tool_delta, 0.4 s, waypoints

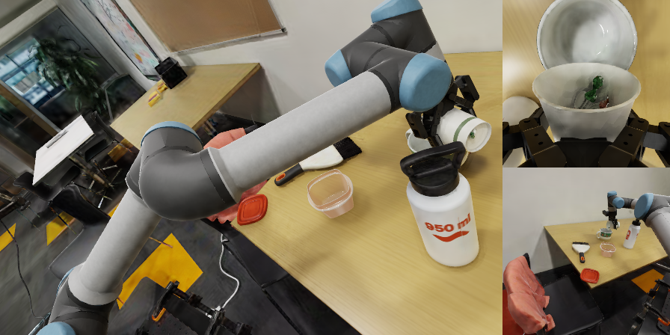R 187 518 515, 11 96 -27, 93 0 38, 76. Camera 655, -34 56 76, 86 51 0

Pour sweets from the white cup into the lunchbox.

R509499497500500500499
